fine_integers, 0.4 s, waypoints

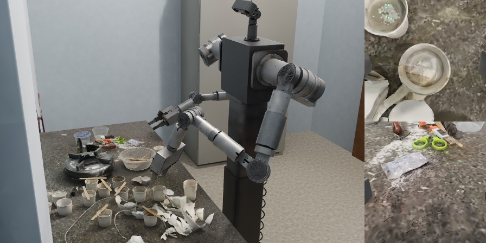R 359 -413 73, 91 2 -42, 0 -100 -3, 80. L 523 234 98, 27 -32 -91, -76 -64 0, 78. Camera 945 1676 887, -32 -88 -34, -94 34 0
35884,-41317,7300,-26227,207,-16788,8000,52277,23367,9834,26357,-12262,5725,7824

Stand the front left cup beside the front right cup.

35871,-41322,7286,-26231,179,-16802,8000,52646,23434,4469,26348,-12234,5837,7827
